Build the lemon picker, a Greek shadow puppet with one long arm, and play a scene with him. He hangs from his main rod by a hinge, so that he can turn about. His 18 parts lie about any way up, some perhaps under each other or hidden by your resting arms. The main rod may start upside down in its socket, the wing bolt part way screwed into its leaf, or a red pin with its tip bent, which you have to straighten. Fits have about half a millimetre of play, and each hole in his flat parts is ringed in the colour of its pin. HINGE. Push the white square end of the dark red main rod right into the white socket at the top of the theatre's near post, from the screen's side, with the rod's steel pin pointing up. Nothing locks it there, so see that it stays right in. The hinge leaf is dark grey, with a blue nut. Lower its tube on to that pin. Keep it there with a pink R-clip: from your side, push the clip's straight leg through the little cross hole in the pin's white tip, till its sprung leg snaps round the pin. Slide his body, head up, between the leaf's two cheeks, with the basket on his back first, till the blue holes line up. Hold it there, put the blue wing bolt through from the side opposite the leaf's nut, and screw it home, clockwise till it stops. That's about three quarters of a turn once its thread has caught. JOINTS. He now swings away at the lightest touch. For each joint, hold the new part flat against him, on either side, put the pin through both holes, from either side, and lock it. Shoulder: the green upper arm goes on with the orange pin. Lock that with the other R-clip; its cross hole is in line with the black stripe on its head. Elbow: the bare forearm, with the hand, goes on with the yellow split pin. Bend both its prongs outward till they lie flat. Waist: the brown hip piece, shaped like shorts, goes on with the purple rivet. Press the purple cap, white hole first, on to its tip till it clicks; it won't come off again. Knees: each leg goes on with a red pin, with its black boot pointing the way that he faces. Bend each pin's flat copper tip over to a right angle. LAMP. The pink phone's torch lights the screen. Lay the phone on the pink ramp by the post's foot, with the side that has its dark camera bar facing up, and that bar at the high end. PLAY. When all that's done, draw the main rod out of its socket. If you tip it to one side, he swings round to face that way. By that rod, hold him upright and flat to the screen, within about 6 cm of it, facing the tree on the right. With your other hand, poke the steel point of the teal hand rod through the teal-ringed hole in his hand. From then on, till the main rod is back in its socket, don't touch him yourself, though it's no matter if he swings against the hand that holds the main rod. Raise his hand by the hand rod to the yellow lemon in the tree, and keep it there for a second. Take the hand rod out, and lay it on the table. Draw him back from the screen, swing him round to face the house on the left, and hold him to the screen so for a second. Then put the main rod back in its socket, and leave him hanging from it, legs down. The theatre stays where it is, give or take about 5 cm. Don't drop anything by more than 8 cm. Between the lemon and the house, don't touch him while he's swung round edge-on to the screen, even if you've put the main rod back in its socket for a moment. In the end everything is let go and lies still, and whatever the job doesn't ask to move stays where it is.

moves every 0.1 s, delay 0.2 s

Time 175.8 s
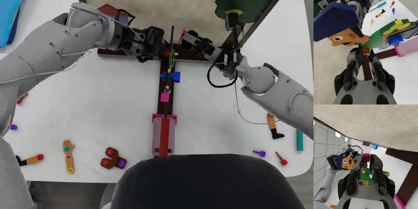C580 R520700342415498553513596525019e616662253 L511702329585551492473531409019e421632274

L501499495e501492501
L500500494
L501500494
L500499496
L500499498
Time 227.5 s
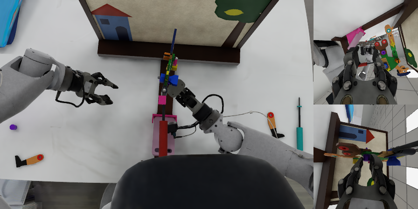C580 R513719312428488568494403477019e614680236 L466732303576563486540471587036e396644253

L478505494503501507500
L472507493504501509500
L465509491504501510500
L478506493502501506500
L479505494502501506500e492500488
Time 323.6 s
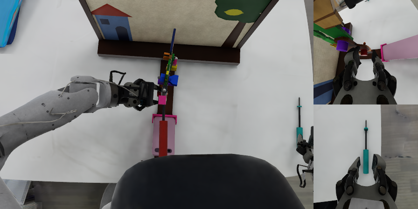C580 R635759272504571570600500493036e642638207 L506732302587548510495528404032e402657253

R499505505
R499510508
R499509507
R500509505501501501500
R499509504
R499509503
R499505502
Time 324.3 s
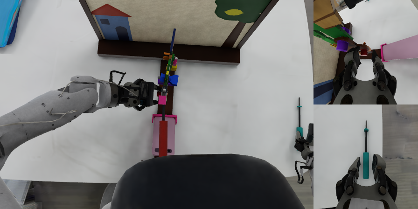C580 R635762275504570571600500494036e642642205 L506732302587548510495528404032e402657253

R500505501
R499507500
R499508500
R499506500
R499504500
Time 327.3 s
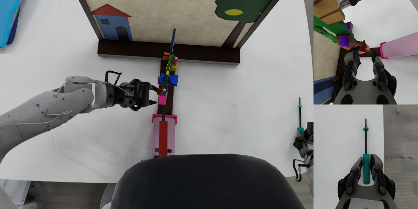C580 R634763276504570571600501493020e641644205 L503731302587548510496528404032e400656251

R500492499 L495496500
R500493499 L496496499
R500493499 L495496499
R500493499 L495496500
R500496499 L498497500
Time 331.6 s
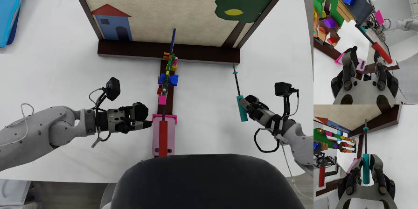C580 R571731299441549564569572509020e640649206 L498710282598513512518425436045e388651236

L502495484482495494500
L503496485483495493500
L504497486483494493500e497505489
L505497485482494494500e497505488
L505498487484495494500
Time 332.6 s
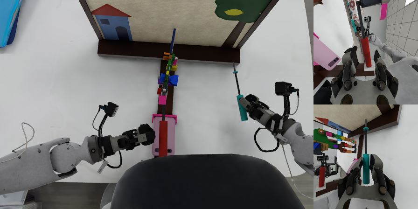C580 R571731300441549564569572509020e640649206 L501706270596502527505401488045e386653229

L505501492491498497500
L505501492491497497500
L504501493494498498500
L502502495497500499500
L500502498
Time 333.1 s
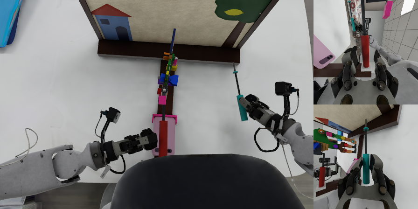C580 R571731300441549564569572509020e640649206 L503706268595501532501400500045e386654229

L500502499e500503496
hold
hold
hold
hold
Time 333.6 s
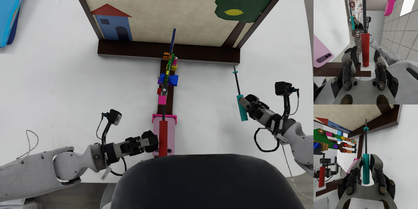C580 R571731300441549564569572509020e640649206 L503706267595501531500400502045e386655228

hold
L506500501
L511500503500499501500
L512499504
L509498502500500500500
L507499502
L507498502
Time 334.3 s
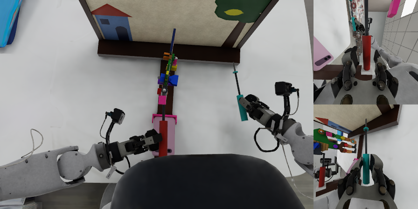C580 R571731300441549564569572509020e640649206 L507707268595503532502400503045e388657229

L508498503
L508498503
L506499503
L503499502500500500460
L501499501500500500460
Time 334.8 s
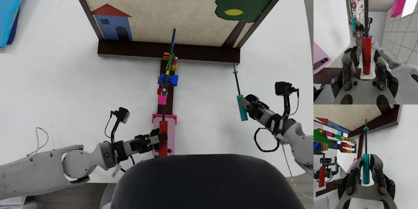C580 R571731300441549564569572509020e640649206 L510707269595503532502400503045e389659230

L500499501500500500469
L500499501500500500475
L500499501500500500475
L500500501500500500475
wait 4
L502498500502502499490
L503497500504504499490
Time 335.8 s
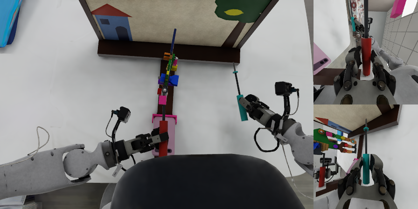C580 R571731300441549564569572509020e640649206 L511707269595503532502400503026e389659231

L503498504503503499490
L502499507
L501499510
L502498512
L502497515
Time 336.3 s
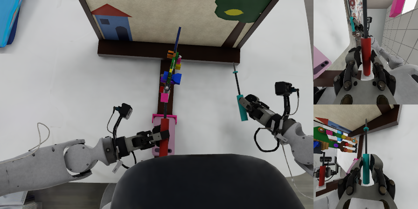C580 R571731300441549564569572509020e640649206 L511707271596501529501400501026e390660232

L502497515
L502497515
L503496515
L497491511502501501490
L490486507502501502490
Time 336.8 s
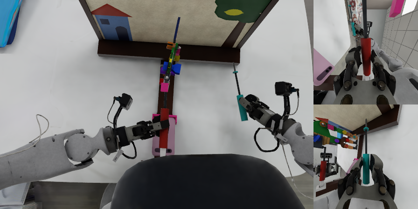C580 R571731300441549564569572509020e640649206 L511708279596502529502400501026e391659235

L487483505502500502490
L487483504502500502490
L487483503502501502490
L486483504502501502490
L486483504502501502490
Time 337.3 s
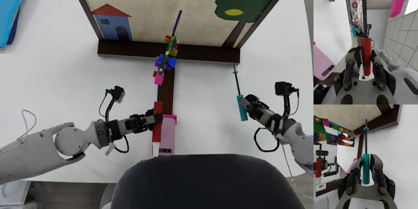C580 R571731300441549564569572509020e640649206 L506703282595506529506400500026e388653234

L487483504502501502490
L487483504502501502490
L486483504502501502490
L492488502
L499493500
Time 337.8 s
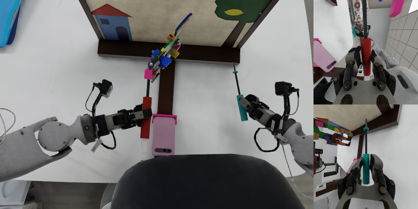C580 R571731300441549564569572509020e640649206 L498696284595511528512401499026e384646230

L502496498
L502497499
L502497499
L501497499
L501497499
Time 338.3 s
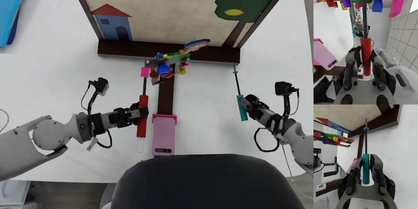C580 R571731300441549564569572509020e640649206 L496694285595511528512401498026e383644228

L501498499
hold
hold
hold
hold
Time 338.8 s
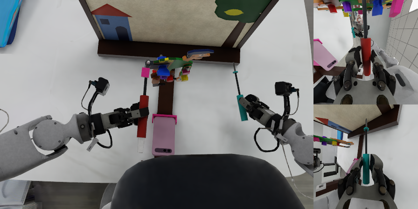C580 R571731300441549564569572509020e640649206 L497694285595511528512401498026e383644228

hold
hold
hold
hold
hold
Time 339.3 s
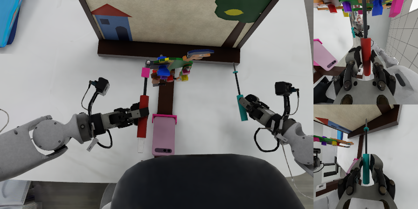C580 R571731300441549564569572509020e640649206 L497694285595511528512401497026e383644228

hold
hold
hold
hold
L499500509500501500490
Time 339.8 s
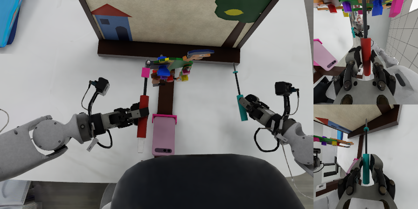C580 R571731300441549564569572509020e640649206 L497694285595511528512401497026e383644229

L498499518500502500490
L498498524500503500490
L498498524500503500490
L498499524500503500490
L498499524500503500490
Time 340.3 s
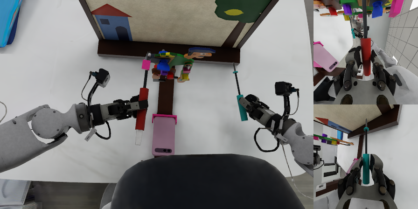C580 R571731300441549564569572509020e640649206 L496693291597510524511401498026e384645232

L498499524500503500490
L498498524500502500490
R489501501 L498498524500502500490
R477502503 L498498524500503499490
R468501503 L498499524500503499490
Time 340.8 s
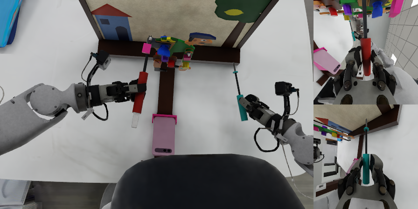C580 R570731300441549564569571509020e640650206 L495693302598510518511401498026e388647239

R467501503 L498498524500503500490
R468501503 L498498524500503500490e512510512
R468501504 L498497525500502499490e513511512
R468501504 L498498524500502499490
R467501503 L498499523500503500490
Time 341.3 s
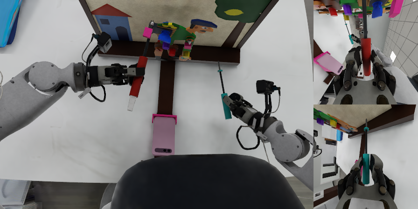C580 R557733302441550564570571509020e636661207 L494692313599509511510401497026e393651246

R467500503 L499498516
R467499504 L499498508
R470498504 L500499502
R475498504
R480499503
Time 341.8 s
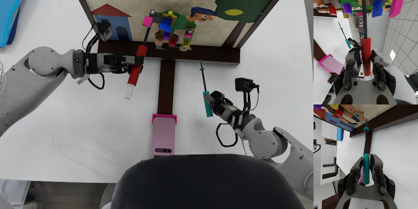C580 R542734304441549564570571509020e630672208 L494692319599509508509401496026e398653251

R488499501
R491500501
R490500501
R490500501
R491500501
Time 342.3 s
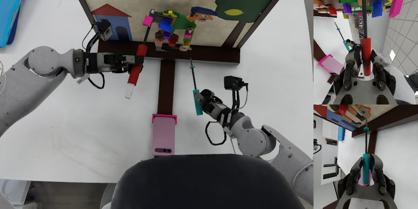C580 R535733305441549564569572509020e625677210 L494692320599509508509400497026e398653251

R492501501
R492501501
R492501501
R495500500
R498500500
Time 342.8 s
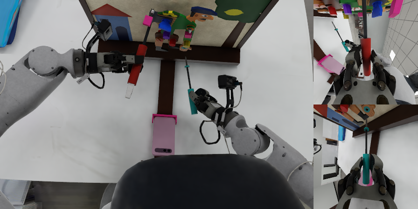C580 R530733306441549564569572510020e623680211 L494692320599509508509400497026e398653251

hold
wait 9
R501501504
R502501507
R502500508
R500499505
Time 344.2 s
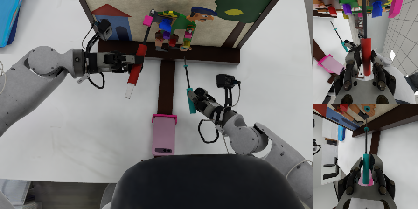C580 R530734306441549564569572509020e622681212 L494692320599509508509400497026e398653251

R501499506
R501500507501500500490
R502500508
R502500507502500500490
R501499504
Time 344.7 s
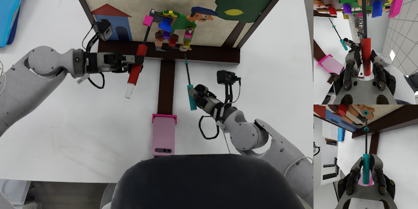C580 R530735309441549564569571510020e621681214 L494692320599509508509400497026e398653251

R500499502
hold
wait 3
R500499503
R500499505
R500499506
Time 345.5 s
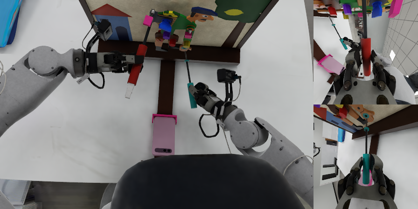C580 R531734311441548565569571511020e621682214 L494692320599509508509400497026e398653251

R499500506
R499500506
R499500506
R499500505
R499499505
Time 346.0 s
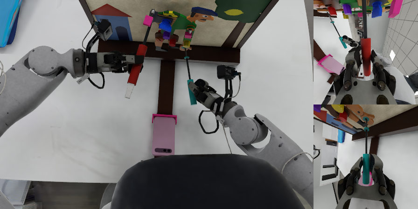C580 R531734314441548565569571511020e620683216 L494692320599509508509400497026e398653251

R498500507
R498500508
R498500508
R498499508
R499499507
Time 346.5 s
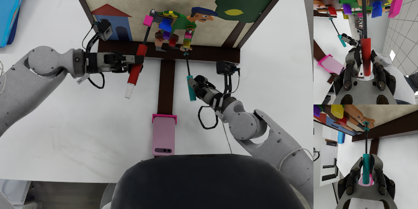C580 R530734317441548565569571510020e618684218 L494692320599509508509400497026e398653251

R499500506
R498500506
R498500506
R499500504
hold
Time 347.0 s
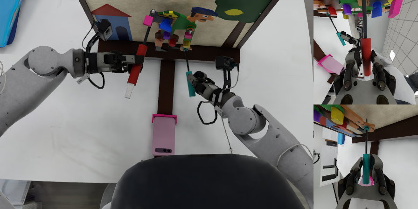C580 R530734321441548565569571511020e617685220 L494692320599509508509400497026e398653251

hold
hold
R511496498
R522493498501501501490
R530492498
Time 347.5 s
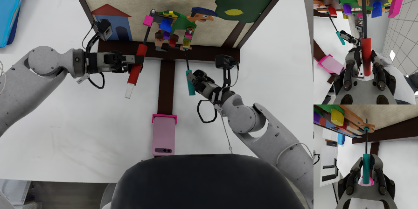C580 R530734321441548565569571511020e617684220 L494692320599509508509400497026e398653251

R530493497501502500490
R531492497
R530492497501502500490
R530491497502502500490
R529490497
